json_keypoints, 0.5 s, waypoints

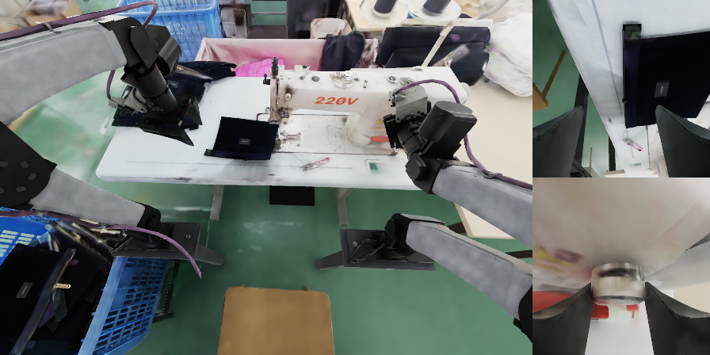R 316 -373 124, 93 -18 -31, 2 -84 55, 46. L 261 226 144, 8 4 -100, 99 -15 8, 69. Camera -89 -3 558, 46 4 -89, 4 -100 -2
{"right": {"points": [204.4, -351.0, 161.2, 315.7, -345.2, 105.7, 317.0, -400.6, 141.9]}, "left": {"points": [251.1, 221.1, 263.3, 304.9, 219.4, 147.1, 217.0, 232.7, 140.4]}}

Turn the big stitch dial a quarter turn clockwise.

{"right": {"points": [203.6, -383.9, 162.8, 315.7, -344.8, 131.0, 316.4, -395.5, 115.3]}, "left": {"points": [265.7, 234.9, 294.8, 311.6, 232.6, 175.2, 225.2, 256.1, 175.2]}}
